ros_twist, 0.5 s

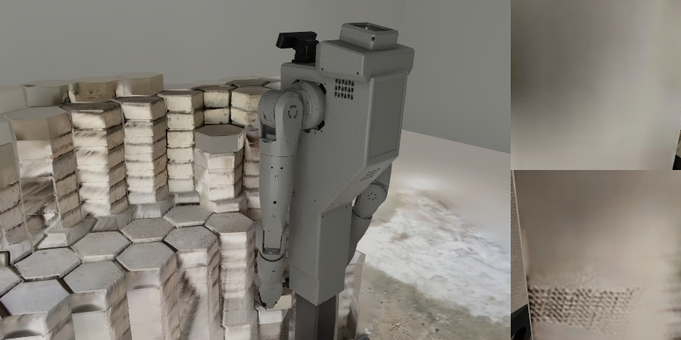R 297 -155 654, 72 65 -25, 26 9 96, 90. L 291 -8 653, 71 -66 -26, -38 -4 -92, 79. Camera -1037 1148 1836, 73 -59 -34, -63 -78 0

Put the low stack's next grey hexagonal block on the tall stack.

right_twist: {linear: {x: -0.002, y: -0.001, z: 0.001}, angular: {x: 0.00, y: 0.00, z: 0.00}}
right_gripper: {position: 0.090}
left_twist: {linear: {x: 0.000, y: -0.001, z: 0.000}, angular: {x: 0.00, y: 0.00, z: 0.00}}
left_gripper: {position: 0.037}
